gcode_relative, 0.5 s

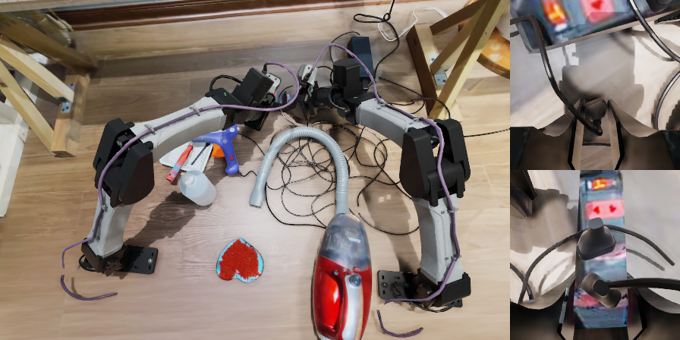R 517 -51 19, 20 90 -38, 98 -22 0, 44. L 449 54 27, 53 -25 -81, -45 -89 -2, 24. Camera 58 -3 720, 31 7 -95, 9 -99 -4

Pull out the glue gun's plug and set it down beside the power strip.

T1 G91 G1 X-0.1 Y0.1 Z0.0 A-0.2 B0.0 C-0.2 S0.0
T2 G91 G1 X-1.6 Y0.5 Z-10.9 A0.2 B0.2 C0.0 S0.0
